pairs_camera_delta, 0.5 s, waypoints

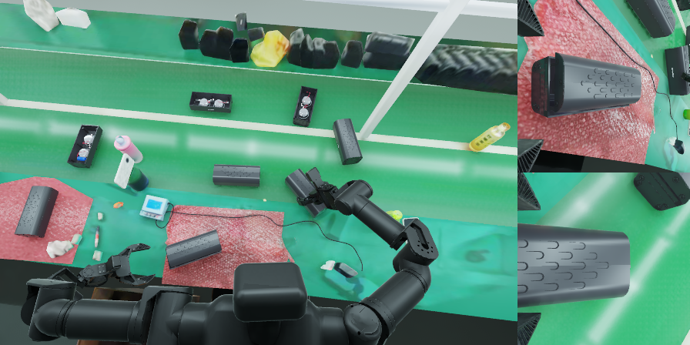R 226 88 1288, -28 -1 96, 81 -54 23, 107. L -414 356 1124, 77 -1 64, 33 87 -38, 108. Camera 1280, 0 -40 -92

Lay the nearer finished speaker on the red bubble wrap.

R: position x=-3 y=+7 z=+22 rotation rx=-0.3 ry=+0.0 rz=-0.1 grip=+1 | L: position x=+0 y=+0 z=+0 grip=-1
